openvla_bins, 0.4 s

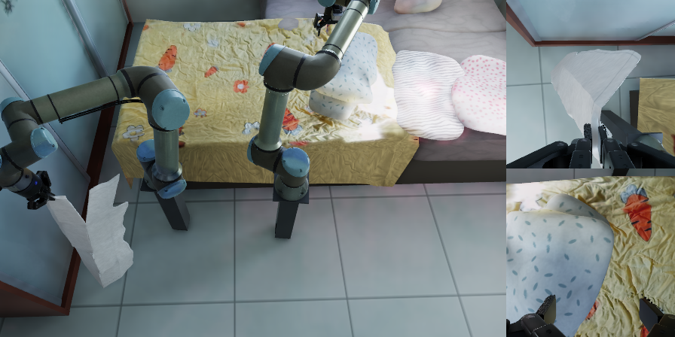R 342 -607 1639, 0 52 85, -100 3 -2, 88. L -680 94 1213, 1 36 93, 4 -93 36, 9. Camera 2011, 0 -52 -85

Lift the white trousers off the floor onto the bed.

128 128 128 128 128 128 255 128 128 128 128 128 128 1
